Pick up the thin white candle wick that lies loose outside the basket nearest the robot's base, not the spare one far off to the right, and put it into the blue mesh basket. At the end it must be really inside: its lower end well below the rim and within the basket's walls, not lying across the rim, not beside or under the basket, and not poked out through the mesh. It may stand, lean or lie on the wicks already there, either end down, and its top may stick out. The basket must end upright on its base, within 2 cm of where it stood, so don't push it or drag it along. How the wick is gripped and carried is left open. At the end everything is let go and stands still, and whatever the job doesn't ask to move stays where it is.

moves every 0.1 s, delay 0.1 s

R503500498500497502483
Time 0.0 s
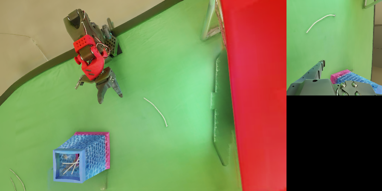C603 R448652245537560429487579559115

R505501497500495504483
R511502495500490509471
R515501492500486512480
R520505491501480520471
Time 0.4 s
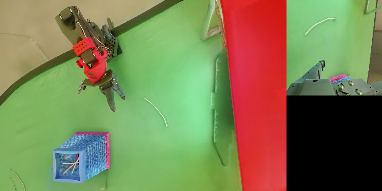C603 R452653243539562432475578557090

R524506488500474525480
R528508486500468530471
R530509485500462533480
R529512486500460533474
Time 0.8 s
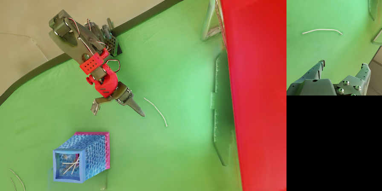C603 R463654237538575446428561533056

R528513486501458531483
R526514487502459528490
R523516488503460525500
R517517491503467519500
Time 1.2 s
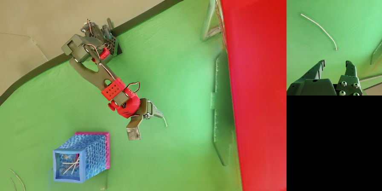C603 R475659232528590467405521479035

R512516493503474514500
R507516496502484508500
R505517497501493504500
R501510498501497502500
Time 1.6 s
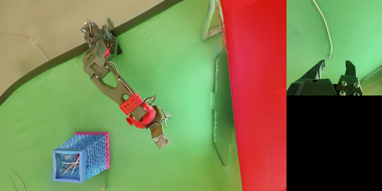C603 R480667229520595478414506450035

R500502499
R499498499
R499498499
R499498499
